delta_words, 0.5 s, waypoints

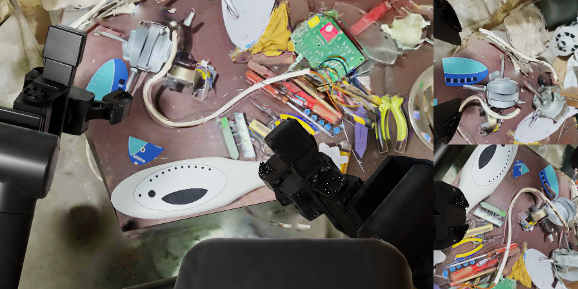R 92 1085 153, -34 86 38, 74 0 68, 0. L -198 1070 278, 15 86 48, 95 0 -31, 82. Camera 1183, 0 99 16, 100 0 0

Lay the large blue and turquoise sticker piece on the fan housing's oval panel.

R left 4 down 12 near 5 tipaway 1 L left 2 down 23 near 4 tipnear 11 tipleft 4
